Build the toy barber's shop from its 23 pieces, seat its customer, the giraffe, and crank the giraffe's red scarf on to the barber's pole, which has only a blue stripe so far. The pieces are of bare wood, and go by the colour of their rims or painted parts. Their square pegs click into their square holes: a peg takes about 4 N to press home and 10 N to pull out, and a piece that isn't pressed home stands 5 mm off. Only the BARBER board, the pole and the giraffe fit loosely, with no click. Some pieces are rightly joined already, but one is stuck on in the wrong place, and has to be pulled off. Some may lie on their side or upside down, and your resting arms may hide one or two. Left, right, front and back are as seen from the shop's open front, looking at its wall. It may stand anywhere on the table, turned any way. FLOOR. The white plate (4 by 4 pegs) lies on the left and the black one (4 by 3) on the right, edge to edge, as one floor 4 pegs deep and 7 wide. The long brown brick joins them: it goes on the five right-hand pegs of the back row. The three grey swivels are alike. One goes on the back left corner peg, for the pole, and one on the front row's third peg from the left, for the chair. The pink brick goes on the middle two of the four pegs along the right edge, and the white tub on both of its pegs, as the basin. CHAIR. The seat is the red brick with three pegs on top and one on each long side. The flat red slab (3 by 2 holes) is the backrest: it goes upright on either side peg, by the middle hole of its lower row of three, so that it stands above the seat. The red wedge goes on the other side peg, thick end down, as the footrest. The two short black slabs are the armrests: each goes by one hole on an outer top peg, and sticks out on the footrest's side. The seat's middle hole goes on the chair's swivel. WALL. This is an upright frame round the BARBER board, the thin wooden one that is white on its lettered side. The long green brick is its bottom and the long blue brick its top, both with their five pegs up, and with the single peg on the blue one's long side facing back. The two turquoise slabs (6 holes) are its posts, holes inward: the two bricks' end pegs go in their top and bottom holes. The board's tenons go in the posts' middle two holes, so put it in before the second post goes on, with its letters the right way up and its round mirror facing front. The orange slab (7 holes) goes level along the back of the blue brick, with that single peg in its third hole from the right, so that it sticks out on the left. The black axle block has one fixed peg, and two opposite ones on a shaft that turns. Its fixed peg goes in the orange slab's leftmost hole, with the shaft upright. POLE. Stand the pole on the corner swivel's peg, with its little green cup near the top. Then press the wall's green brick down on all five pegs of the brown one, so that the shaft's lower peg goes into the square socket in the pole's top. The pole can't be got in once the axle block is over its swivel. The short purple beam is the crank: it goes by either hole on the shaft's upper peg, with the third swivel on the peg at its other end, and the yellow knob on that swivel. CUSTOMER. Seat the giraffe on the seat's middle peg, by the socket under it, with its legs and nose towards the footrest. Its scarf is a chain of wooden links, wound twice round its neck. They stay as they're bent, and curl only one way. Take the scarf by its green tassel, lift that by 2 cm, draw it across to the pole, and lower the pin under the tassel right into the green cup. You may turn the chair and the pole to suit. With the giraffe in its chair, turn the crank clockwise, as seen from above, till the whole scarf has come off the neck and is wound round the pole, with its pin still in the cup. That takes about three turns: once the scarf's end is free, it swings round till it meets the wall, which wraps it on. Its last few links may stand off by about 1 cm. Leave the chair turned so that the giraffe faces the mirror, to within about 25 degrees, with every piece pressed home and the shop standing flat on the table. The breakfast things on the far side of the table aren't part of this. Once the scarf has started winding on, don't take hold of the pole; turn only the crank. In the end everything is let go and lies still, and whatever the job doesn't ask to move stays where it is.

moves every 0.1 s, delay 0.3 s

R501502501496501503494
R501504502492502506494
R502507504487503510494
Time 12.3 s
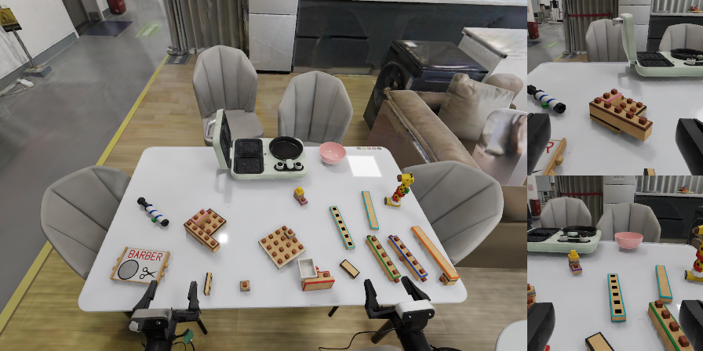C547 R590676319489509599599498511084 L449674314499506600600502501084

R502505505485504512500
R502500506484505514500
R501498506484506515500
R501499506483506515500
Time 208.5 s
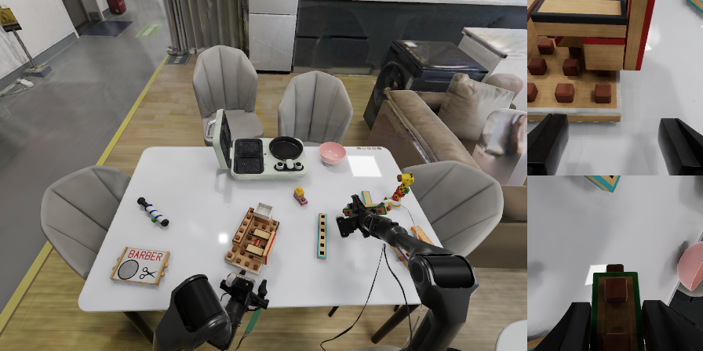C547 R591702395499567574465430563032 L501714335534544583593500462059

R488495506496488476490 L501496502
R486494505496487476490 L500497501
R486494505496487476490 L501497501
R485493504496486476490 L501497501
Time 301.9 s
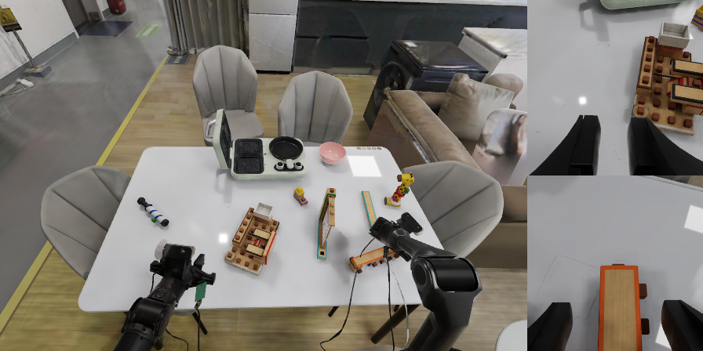C547 R627708363560577523536501407059 L462665329513556582598502483017

R506513498
R506513498
R506513498
R504510497
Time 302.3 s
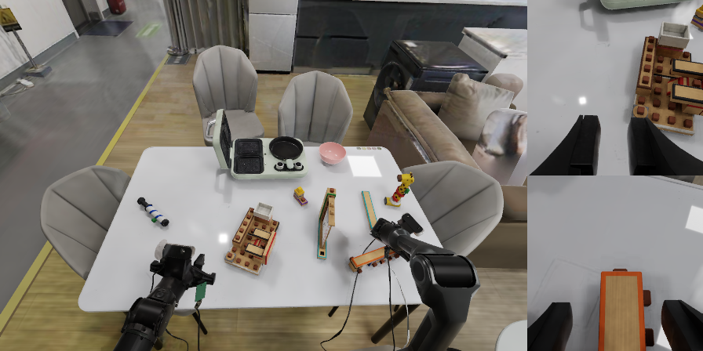C547 R629710364560576524536501407059 L462665329513556582598502483017

R503508497
R502507496499502501460
R501507496499502501460
R501506496500502501473
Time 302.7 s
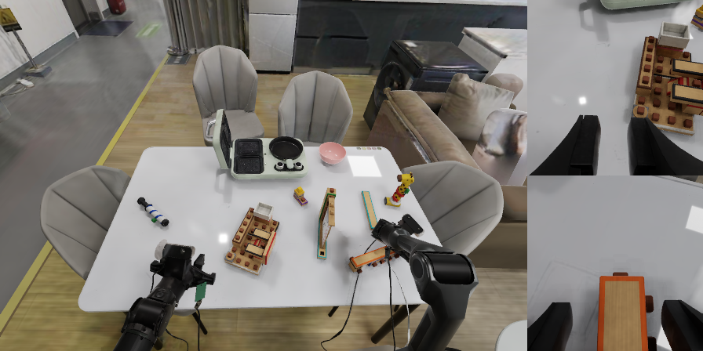C547 R630712364560577524536501407059 L462665329513556582598502483017

R501506496500502501487
R501506497499502501487
R501505497499502501487
R501505497
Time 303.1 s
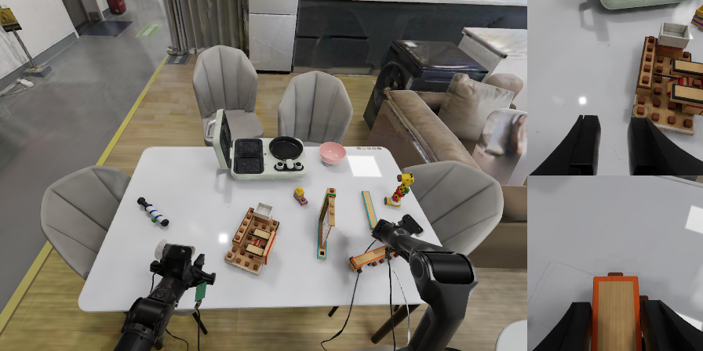C547 R630712364560576524536500407031 L462665329513556582598502483017

R501505497
R501505497
R501505497
R501505497
R501504497
R501505497
R501505497
R501493499500501500490
R501482501501500499490
R498475500500501502490
R495468499500501504490
R487468499501502509490
R480473499501503513490
R472482499501504518490
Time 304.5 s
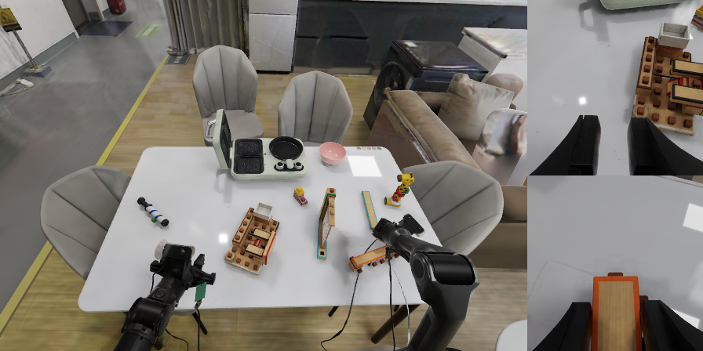C547 R630711364559578522535499406031 L462665329513556582598502483017

R467488499502504521490
R464490500502504523490
R463490502503503523490
R462490503503503524490
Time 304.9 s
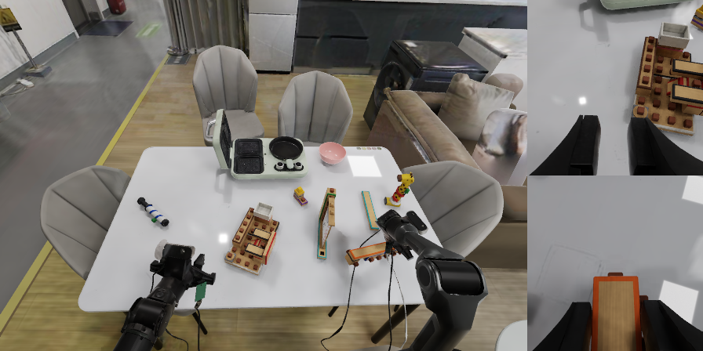C547 R624706361548586516529502404031 L462665329513556582598502483017

R461490504504503524490
R460490505504504525490
R459490505505504525490
R459490505505504525490
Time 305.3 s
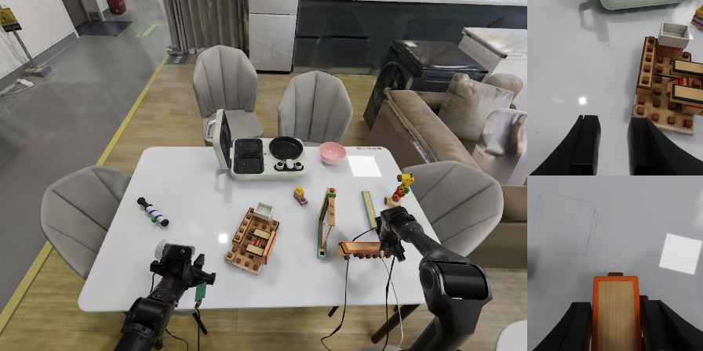C547 R614706359526596510521504402031 L462665329513556582598502483017

R459490506505505526490
R458490506505505526490
R457490505505505527490
R456491504504506527490
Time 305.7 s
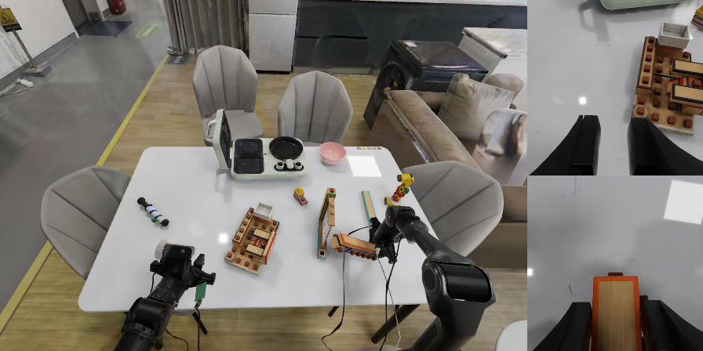C547 R601707356499600506511506401031 L462665329513556582598502483017

R455491503504506527490
R454491504504507528490
R454491504504507528490
R454490504503507529490
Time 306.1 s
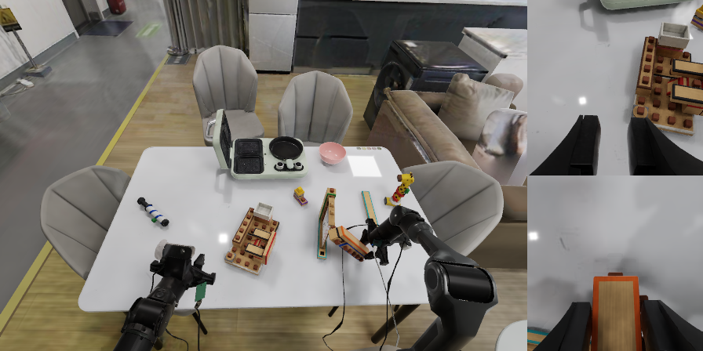C547 R591706355475597505503506400031 L462665329513556582598502483017

R454490504503507529490
R456490504502507528490
R460490504502507526490
R465489505502506523490
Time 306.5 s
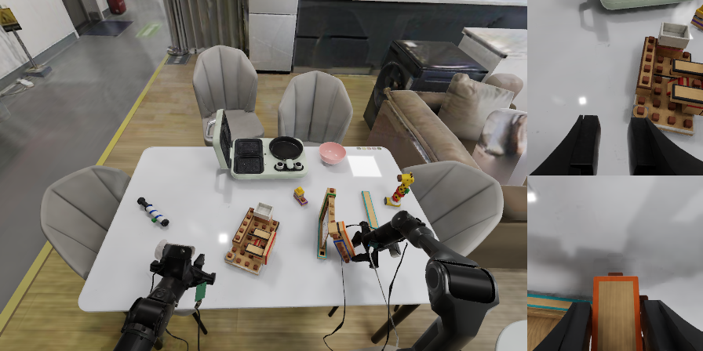C547 R581706353455589507496505400031 L462665329513556582598502483017

R474488506502505517490
R477488508503505516490
R477488509502505516490
R477488510502505517490
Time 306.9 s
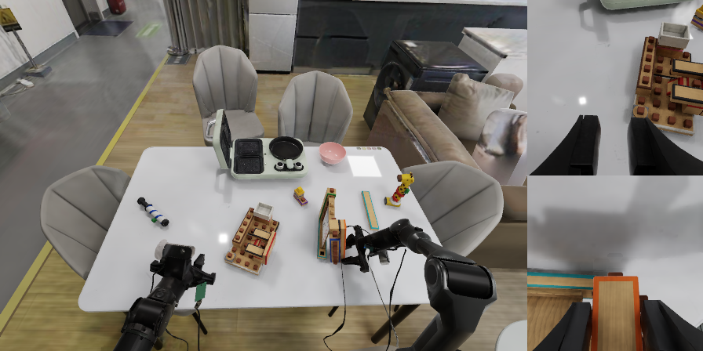C547 R572707352439578508489502401031 L462665329513556582598502483017

R478488510502505516490
R480488511502504515490
R482488512502504514490
R483488513502504513490
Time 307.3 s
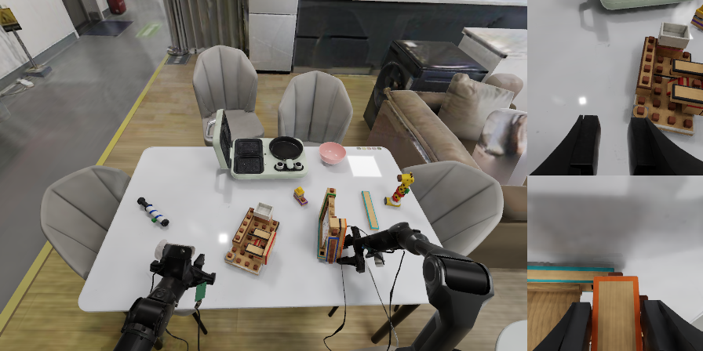C547 R569708352433574509487501401031 L462665329513556582598502483017

R485486513503503512490
R486484511503503510490
R487483511504502509490
R487483510504503509490
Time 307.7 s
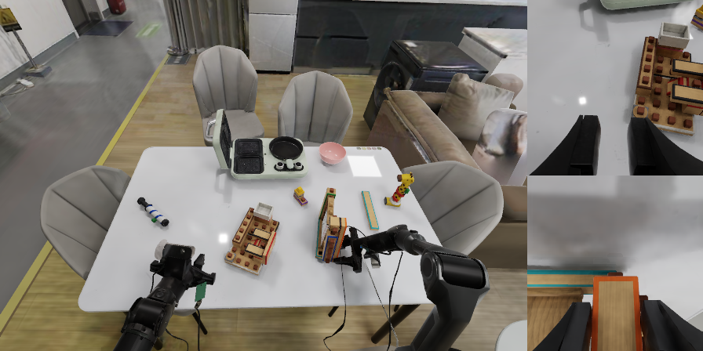C547 R568709353430570509485498401031 L462665329513556582598502483017

R487483510504503509490
R487483510504503509490
R488485508503502508490
R491487507502502506490
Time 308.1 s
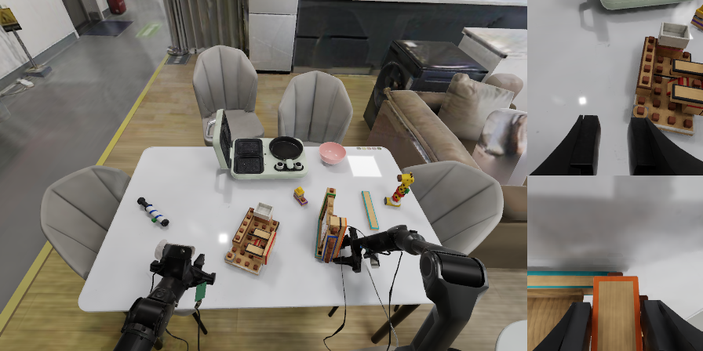C547 R567709354429570510484499401031 L462665329513556582598502483017

R494491505501501504490
R497494503
R498497502
hold
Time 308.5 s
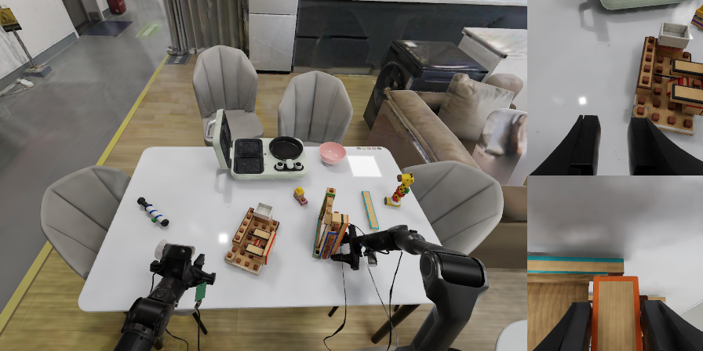C547 R565706355425565513483499401031 L462665329513556582598502483017

hold
hold
hold
R497501500500503500490
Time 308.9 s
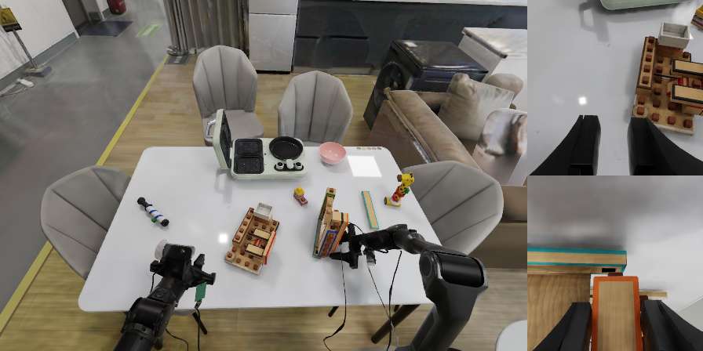C547 R564705356424564513483500401031 L462665329513556582598502483017

R494502500500504500490
R493503500500506500490
R492503500500506499490
R493504500500506499490
R495503500500505499490
